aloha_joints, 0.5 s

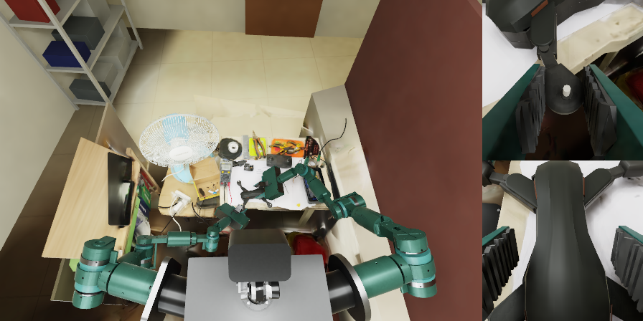R joints -55 88 85 -31 51 64 -97, 478 -51 50, -4 64 -76, 100 6 -1, 61. L joints 60 86 -8 -68 14 47 -73, 387 29 33, 56 -43 -71, -60 -80 0, 24. Camera -89 22 1373, 50 1 -87, -2 -100 -2
[1.048, 1.508, -0.134, -1.186, 0.239, 0.825, -1.279, 0.30, -0.968, 1.534, 1.478, -0.549, 0.889, 1.119, -1.692, 0.76]

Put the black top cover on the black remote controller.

[1.048, 1.508, -0.134, -1.186, 0.239, 0.825, -1.279, 0.24, -0.980, 1.528, 1.469, -0.610, 0.881, 1.147, -1.653, 0.64]
